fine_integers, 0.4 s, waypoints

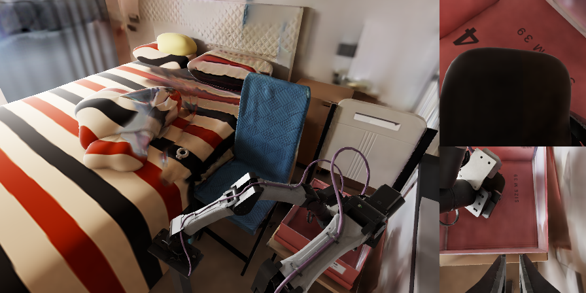R 224 -310 301, 59 -10 -80, -17 -98 -1, 10. L 403 -268 73, 39 -45 -80, -75 -66 1, 76. Camera -329 -175 911, 68 42 -60, 52 -85 0
22360,-31017,30093,29277,-2604,9706,1019,40262,-26795,7261,25058,-11394,8277,7649

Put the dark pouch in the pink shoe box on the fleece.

22360,-31016,30092,29293,-2581,9719,929,41454,-28303,5757,24558,-11462,8867,7102
